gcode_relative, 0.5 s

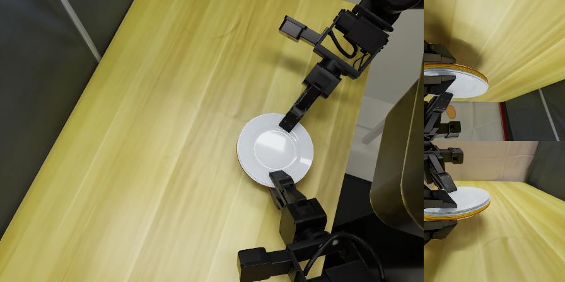R 139 -104 64, 31 81 -49, -5 -51 -86, 20. L 125 21 63, 53 -70 -47, 17 -46 87, 19. Camera 186 212 691, 12 -34 -93, -94 -34 0

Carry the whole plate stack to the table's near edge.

T1 G91 G1 X-45.1 Y5.2 Z-9.0 A0.0 B0.0 C0.2 S0.0
T2 G91 G1 X-46.8 Y5.3 Z-9.6 A-0.1 B0.3 C0.6 S0.0
